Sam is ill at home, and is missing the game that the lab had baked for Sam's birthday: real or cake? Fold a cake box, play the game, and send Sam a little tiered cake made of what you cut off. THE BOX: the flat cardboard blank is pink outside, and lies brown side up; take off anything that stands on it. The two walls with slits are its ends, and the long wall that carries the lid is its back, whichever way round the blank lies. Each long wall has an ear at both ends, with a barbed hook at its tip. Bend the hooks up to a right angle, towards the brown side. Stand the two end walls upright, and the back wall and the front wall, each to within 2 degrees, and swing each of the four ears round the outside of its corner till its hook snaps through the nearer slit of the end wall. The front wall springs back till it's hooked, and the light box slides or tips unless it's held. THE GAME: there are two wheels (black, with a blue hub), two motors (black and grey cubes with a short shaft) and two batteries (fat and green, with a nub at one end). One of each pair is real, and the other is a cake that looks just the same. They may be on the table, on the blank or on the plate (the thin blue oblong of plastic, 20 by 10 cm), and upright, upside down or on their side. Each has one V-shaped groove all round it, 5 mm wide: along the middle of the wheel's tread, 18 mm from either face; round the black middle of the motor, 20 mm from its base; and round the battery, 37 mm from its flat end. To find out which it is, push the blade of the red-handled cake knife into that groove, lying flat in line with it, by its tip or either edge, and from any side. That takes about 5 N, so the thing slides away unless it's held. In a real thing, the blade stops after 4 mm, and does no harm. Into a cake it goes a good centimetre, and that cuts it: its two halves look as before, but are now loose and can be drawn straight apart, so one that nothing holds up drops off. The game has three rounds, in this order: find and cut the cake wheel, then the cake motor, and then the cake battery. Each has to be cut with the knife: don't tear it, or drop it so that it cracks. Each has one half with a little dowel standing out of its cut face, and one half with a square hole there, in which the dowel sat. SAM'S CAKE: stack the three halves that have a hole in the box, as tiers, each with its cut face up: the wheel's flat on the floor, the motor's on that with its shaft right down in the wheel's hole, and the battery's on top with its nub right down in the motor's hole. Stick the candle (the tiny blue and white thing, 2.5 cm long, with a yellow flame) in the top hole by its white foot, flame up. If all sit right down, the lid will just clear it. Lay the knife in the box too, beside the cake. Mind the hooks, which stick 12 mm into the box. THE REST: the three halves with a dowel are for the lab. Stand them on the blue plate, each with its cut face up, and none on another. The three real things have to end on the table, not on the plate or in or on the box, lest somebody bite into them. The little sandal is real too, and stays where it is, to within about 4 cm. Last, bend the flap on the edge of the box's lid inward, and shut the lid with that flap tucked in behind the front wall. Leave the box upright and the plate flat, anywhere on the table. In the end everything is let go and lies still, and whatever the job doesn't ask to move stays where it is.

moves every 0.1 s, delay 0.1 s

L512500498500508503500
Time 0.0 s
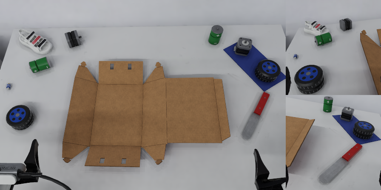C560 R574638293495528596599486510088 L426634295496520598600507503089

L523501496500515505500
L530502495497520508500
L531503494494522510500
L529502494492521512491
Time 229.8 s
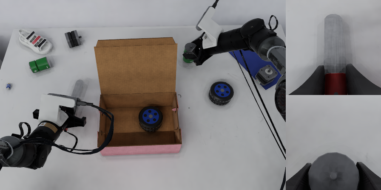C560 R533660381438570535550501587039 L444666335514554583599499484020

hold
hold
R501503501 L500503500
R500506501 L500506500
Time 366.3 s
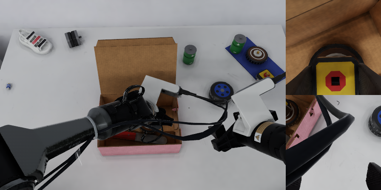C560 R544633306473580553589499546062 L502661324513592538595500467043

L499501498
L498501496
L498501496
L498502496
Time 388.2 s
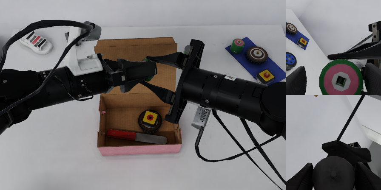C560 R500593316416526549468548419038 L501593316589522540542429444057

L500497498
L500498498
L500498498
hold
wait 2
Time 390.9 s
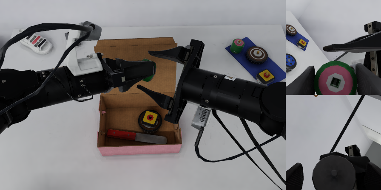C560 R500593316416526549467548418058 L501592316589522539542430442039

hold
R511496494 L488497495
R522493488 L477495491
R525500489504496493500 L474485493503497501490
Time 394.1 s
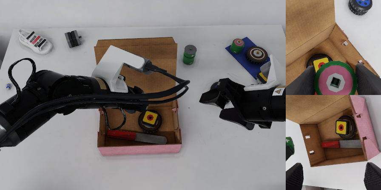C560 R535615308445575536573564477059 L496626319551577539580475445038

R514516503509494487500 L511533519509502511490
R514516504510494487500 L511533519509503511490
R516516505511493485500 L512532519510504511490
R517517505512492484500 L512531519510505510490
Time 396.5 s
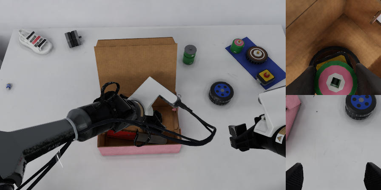C560 R555632304480581554595503530059 L503659324531587538577500437038

R502502509504499497500 L501496502
R501502507503499498500 L501497501
R500502505 L501497501
R500503503 L501497501
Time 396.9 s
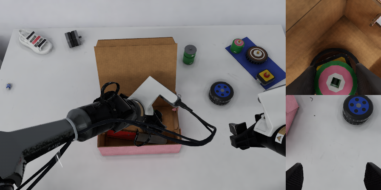C560 R556632306481580557595500531059 L503658324532587539577500437038

R500502501 L501498501
hold
hold
hold
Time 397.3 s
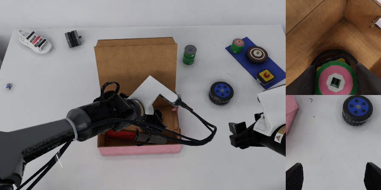C560 R556632306481579558595500531059 L503658324532586539578500437038

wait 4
L499501499
L498502499
L498502499
L498502499
L499504498
L499506498
L499506499
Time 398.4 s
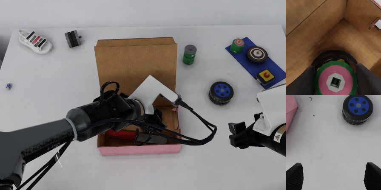C560 R556633306481580557595500531059 L503658324532586539578500437038

L498507499
L499508499
L499509499
L500509500
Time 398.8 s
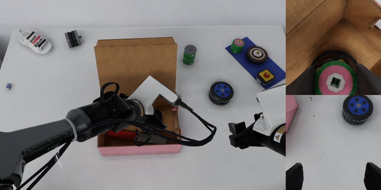C560 R556633306481580557595500531059 L503658324533586540578500437038

L499510500
L499511500
L499510500
L499509500
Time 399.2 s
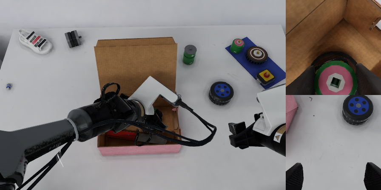C560 R556633306481580557595500531059 L504659325533586540578499437038

L499508499
L499508499
L498507499
L498507499
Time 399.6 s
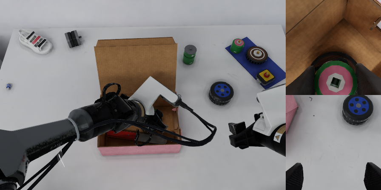C560 R556633306481580557595500531059 L504659325533586540578499437038

L498506499
L499505499
L499504499
L499504499
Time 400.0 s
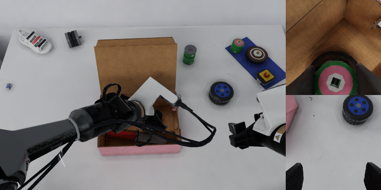C560 R556633306481580557595500531059 L504660325533586540578500437038

L499504499
L497498498
L496492497
L497491497
L498491497
L498492498
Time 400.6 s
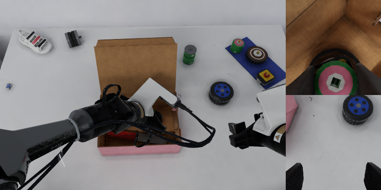C560 R556633306481580557595500531059 L503661324532586539578500437038

L499493499
L499495499
L500497499
L500498499
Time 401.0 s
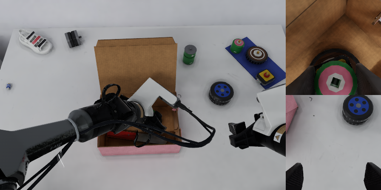C560 R556633306481580557595500531059 L503660324532586539578500437038

L501499500
L501500500
L502500501
L502501502
L502502502
L502501502
L502501502
L502501501
L502501501
L502501501
L502501501
hold
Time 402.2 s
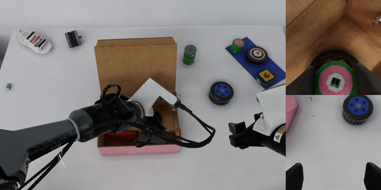C560 R556633306481580557595500531059 L503661324532586539577500437038

L500500501
L500498501
L499497500
L499496500
L499497500500500500515
L499497500500500500515
L499497500500500500513
L499495500
L499494500
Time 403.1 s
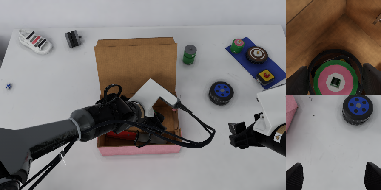C560 R556633306481580557595500531059 L503661324532586539577500436052

L499494500
L500494500
L500495499
L500497499
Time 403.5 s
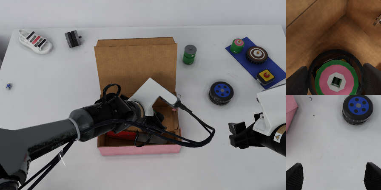C560 R556633306481580557595500531059 L503661325532586539577500437053

hold
hold
L498489497
L495479495
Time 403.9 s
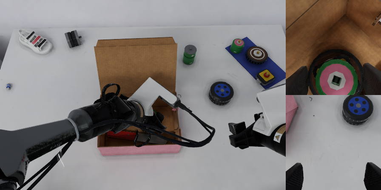C560 R556633306481580557595500531059 L503660324532586539577500437053

L494472493
L494470493
L483478493499498500500
L472485494498495501500
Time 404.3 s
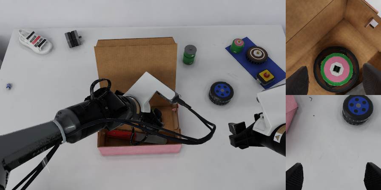C560 R556633306481580557595500531059 L501650323532586540578500437053

L462493496497492502500
L456499497495491502500
L455501498495491502500
L455502500495491502500
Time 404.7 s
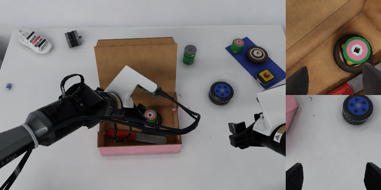C560 R556633306481580557595500531059 L489645322529586541583499444053

L455504502495491503500
L455506503495491503500
L455507504494491502494
L455508504494492502494
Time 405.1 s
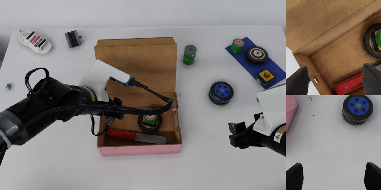C560 R556633306481580557595500531059 L474642324524588542589498454052

L456508504494492502500
L456510504494492502500
L456510505493491502500
L457511505493491502500
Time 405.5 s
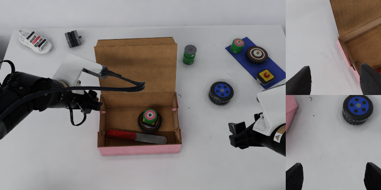C560 R556633306481580557595500531059 L459641327519589542593498463047

L458511506493491501494
L459510509494491501494
L459510510494492500500
L459512511493492500500
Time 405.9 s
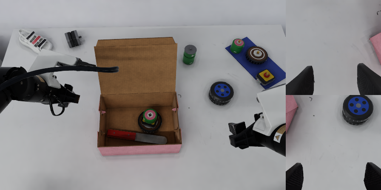C560 R556633306481580557595500531059 L445641330513590541597498474042

L460513511493491500500
L460514511493491500500
L460514511493491500494
L460515511493491500494
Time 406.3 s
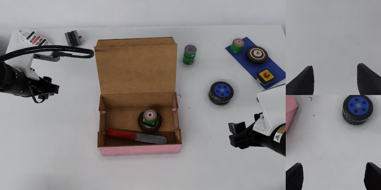C560 R556633306481580557595500531059 L430642334507592539599499485040

L462515511493491499500
L462515512493491499500
L461516512493491499500
L462516513493491499500
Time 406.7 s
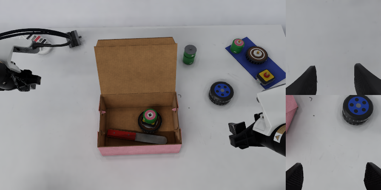C560 R556633306481580557595500531059 L416644339503593536600499496036

L462518513493491499495
L462519513493491499495
L463519513493492499500
L475515507494494499500
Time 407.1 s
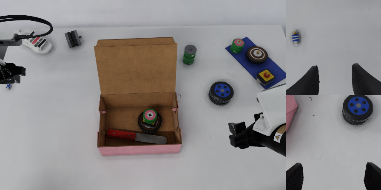C560 R556633306481580557595500531059 L403647345499594533600499506032

L480514506495494499500
L482514506495494499500
L483515507495495499500
L484514505495495499500
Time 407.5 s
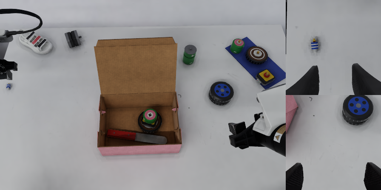C560 R556633306481580557595500531059 L396650350497595531599499512032

L488512502496496499500
L491510501497496499500
L493509500497497499500
L494509500497497499500
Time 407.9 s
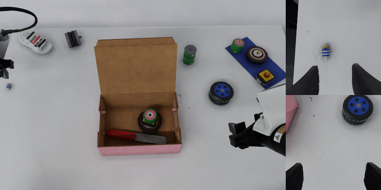C560 R556633306481580557595500531059 L391653352496596529599499516032

L494508500497497499500
L494508500497497499500
L494508500496497499500
L496507499496498499500
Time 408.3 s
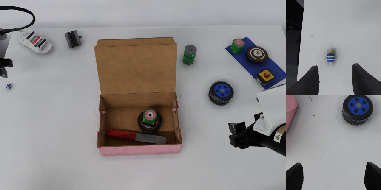C560 R556633306481580557595500531059 L389654354495596529598499518032

L498506497497499500500
L500504495
L501503495
L501504495
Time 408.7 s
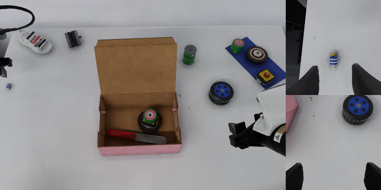C560 R556633306481580557595500531059 L388655354495596528598500519032

L501504495
L501503496
L501503496
L501502497
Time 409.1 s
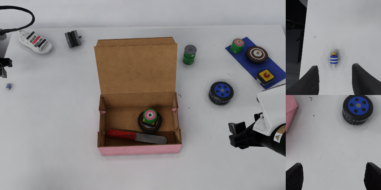C560 R556633306481580557595500531059 L388655354495596527598500519032

L501502497
L501501498
hold
hold
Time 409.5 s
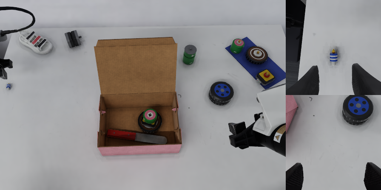C560 R556633306481580557595500531059 L388656353495596526598500520032

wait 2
L500510502
L499521504
L498528506
L497528507
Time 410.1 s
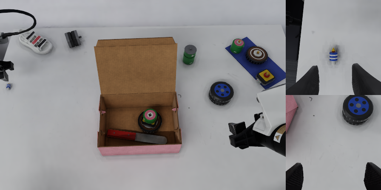C560 R556633306481580557595500531059 L388659353495597525598500520032

L498523507
L498514506
L499511506502501500500
L499510507
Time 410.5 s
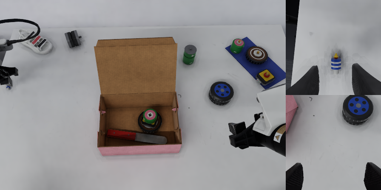C560 R556633306481580557595500531059 L388666353495597524598500520032

L499511506
L500511506
L500510506
L500510506
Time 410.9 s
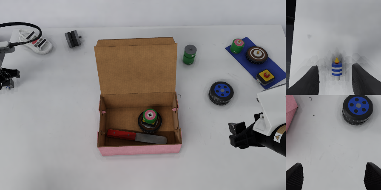C560 R556633306481580557595500531059 L388669354495597524598500520032

L500509506
L500506505
L501503505
L501501505
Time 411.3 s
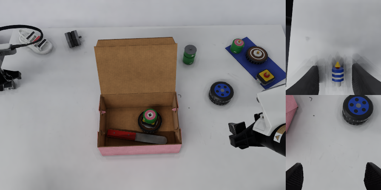C560 R556633306481580557595500531059 L387672354495597524598500520032

L501501504
L500501504
L500501504
L500501503
L501501502
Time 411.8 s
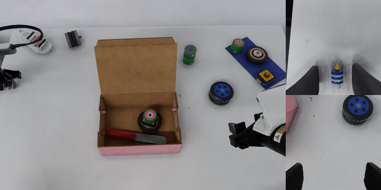C560 R556633306481580557595500531059 L387672355495597525598500519032

hold
hold
hold
hold
L500501500500501500469
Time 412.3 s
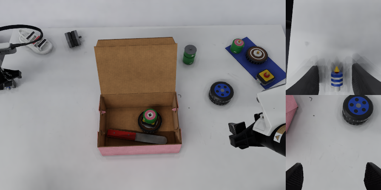C560 R556633306481580557595500531059 L387672355495596526598500519032

L500501500500501500469
L500501499499501500484
L500501499499500500492
L500501499499500500492
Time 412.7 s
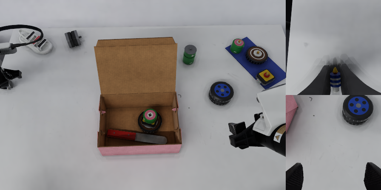C560 R556633306481580557595500531059 L388672355495596526598500519009

L500501499499500500492
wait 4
L500493499
L500484499
L500477499
L499470501
L502473498501507503492
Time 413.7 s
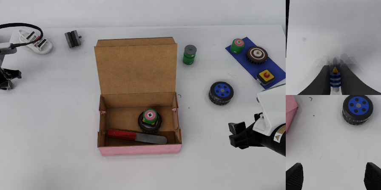C560 R556633306481580557595500531059 L388670354497597523598499518009

L505479495500515505492
L508485491498522507492
L511490488497525507492
L512492487496526507492
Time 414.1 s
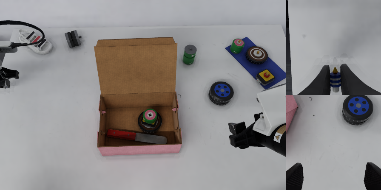C560 R556633306481580557595500531059 L389666352496598522600503503010

L512492487496526507492
L512492487496525507492
L512492486496525507492
L512493486496525507492
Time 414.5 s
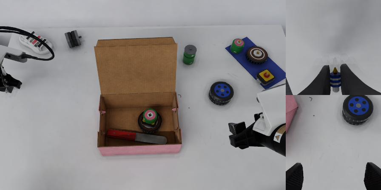C560 R556633306481580557595500531059 L392666348496598518596509475010

L512493486495525507492
L511494486495525506492
L511494485495526506492
L511495485495526507492
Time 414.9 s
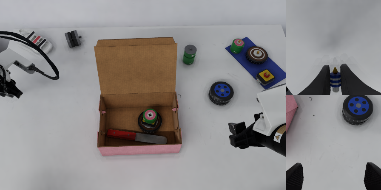C560 R556633306481580557595500531059 L396665344494599514585513449010

L512495485495526507492
L512495485495525507492
L511496484494525507492
L510496484494525507492
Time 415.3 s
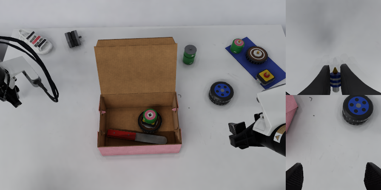C560 R556633306481580557595500531059 L399664340491599511567515427010

L510497484494525507492
L510497484494525507492
L510498484494525507492
L510498484494526507492
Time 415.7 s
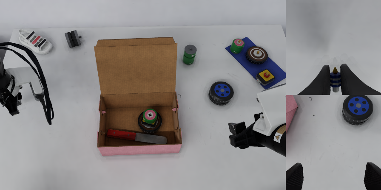C560 R556633306481580557595500531059 L402664336487599509543514411010

L510498484494526507492
L509498485494526507492
L509499486494525507492
L509499486494525507492
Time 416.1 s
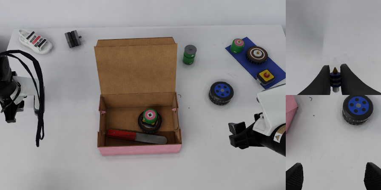C560 R556633306481580557595500531059 L406663331483598507516509402010

L509500486494526507492
L508500486495525507492
L507500487495523506492
L505500489496518505492
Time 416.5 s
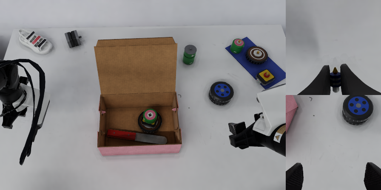C560 R556633306481580557595500531059 L409663327479597507489505401010

L502504493497511504492
L500507496498506503492
L499510497498503502492
L499511497498502502492
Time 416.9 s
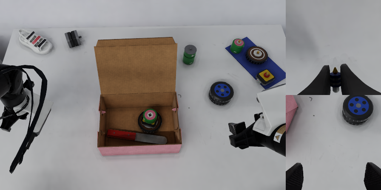C560 R556633306481580557595500531059 L410663326477597508477503403010

L499512497498501501492
L498510496
L498508496
L498506496497501501492
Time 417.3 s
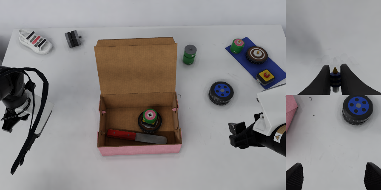C560 R556633306481580557595500531059 L411665326477597509476503403010

L498506496497501501492
L498506496497501502492
L498505496497500502492
L498504496
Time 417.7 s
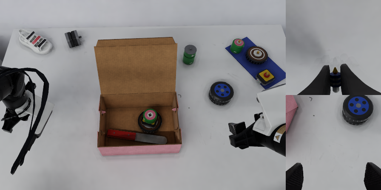C560 R556633306481580557595500531059 L410666326476597508476503403010

L500502497
hold
hold
hold
